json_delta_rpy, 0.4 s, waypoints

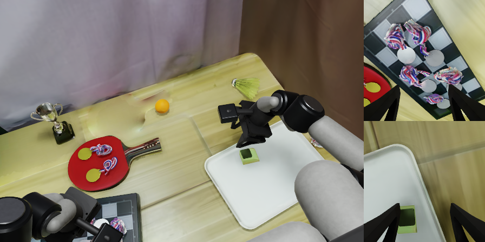R 354 -240 84, 10 40 -91, 97 -25 0, 58. L 255 200 155, 0 1 -100, -64 77 0, 57. Camera 19 72 825, 50 -22 -84, -40 -92 0

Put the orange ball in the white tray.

{"right": {"position": {"x": 140.1, "y": 76.4, "z": 21.2}, "rotation": {"roll": 6.9, "pitch": -2.6, "yaw": -11.3}, "grip": 0.79}, "left": {"position": {"x": -0.1, "y": 0.3, "z": -0.2}, "rotation": {"roll": 0.1, "pitch": 0.0, "yaw": 0.1}, "grip": 0.64}}
